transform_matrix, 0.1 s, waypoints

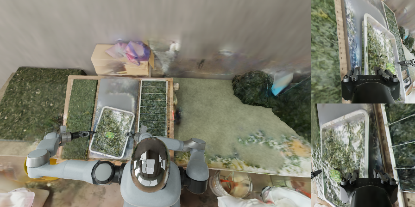R 362 215 128, 39 55 -74, 1 -81 -59, 41. L 367 495 132, 46 -73 -52, -34 -68 65, 41. Camera -128 -16 1388, 54 2 -84, 5 -100 1
right matrix: 0.922 0.011 0.387 0.362 -0.219 -0.809 0.546 0.215 0.319 -0.588 -0.743 0.128; gripper: 0.041
left matrix: 0.823 -0.339 0.456 0.367 0.124 -0.677 -0.726 0.495 0.555 0.654 -0.515 0.132; gripper: 0.041

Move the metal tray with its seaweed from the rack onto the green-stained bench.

right matrix: 0.923 0.011 0.385 0.360 -0.217 -0.810 0.544 0.219 0.318 -0.586 -0.746 0.124
left matrix: 0.822 -0.339 0.457 0.369 0.119 -0.683 -0.721 0.493 0.556 0.647 -0.521 0.128; gripper: 0.040
